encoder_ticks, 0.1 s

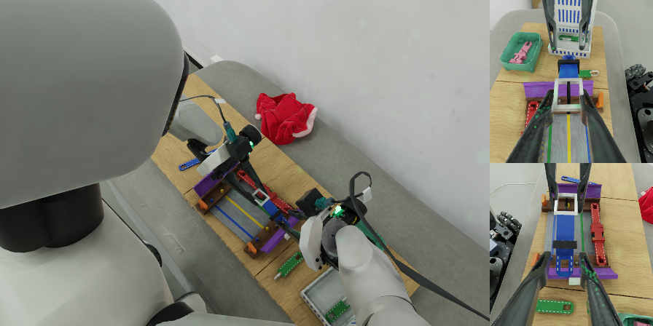R joints -78 -56 108 0 51 38 -15, 263 -96 176, 1 87 -50, 100 0 0, 27. L joints -83 28 -118 5 -68 -19 -16, 262 -26 174, 0 -91 -42, -100 0 0, 24. Camera 22 -224 755, 40 38 -84, 69 -73 0
1159,1405,3280,2043,2634,2476,1880,27,1105,2367,704,2104,1271,1837,1868,24

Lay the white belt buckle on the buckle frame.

1151,1399,3283,2037,2637,2478,1881,27,1105,2367,704,2104,1271,1837,1868,0
